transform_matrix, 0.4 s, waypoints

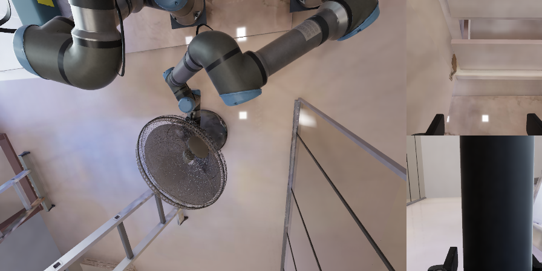R -683 311 133, -99 13 3, 13 99 0, 67. L 373 310 604, 47 0 -89, 2 -100 1, 87. Camera -239 6 1111, -36 22 -91, -9 -98 -20
right matrix: 0.026 0.131 -0.991 -0.683 -0.004 0.991 0.130 0.311 1.000 0.000 0.026 0.133; gripper: 0.067
left matrix: 0.885 0.018 0.465 0.373 0.019 -1.000 0.002 0.310 0.465 0.007 -0.885 0.604; gripper: 0.087

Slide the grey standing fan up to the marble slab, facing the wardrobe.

right matrix: 0.027 0.073 -0.997 -0.685 0.000 0.997 0.073 0.263 1.000 -0.002 0.027 0.134; gripper: 0.066
